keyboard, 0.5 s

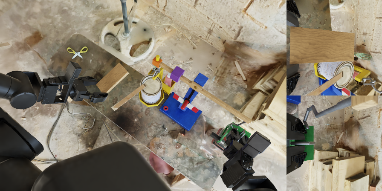R 402 792 128, 46 66 59, 79 -1 -61, 12. L -185 803 344, 65 68 35, 60 -18 -78, 72. Camera 995, 0 93 36, 100 0 0

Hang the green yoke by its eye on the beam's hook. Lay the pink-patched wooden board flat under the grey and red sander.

R> a12 r4 w10 x12 L> x41
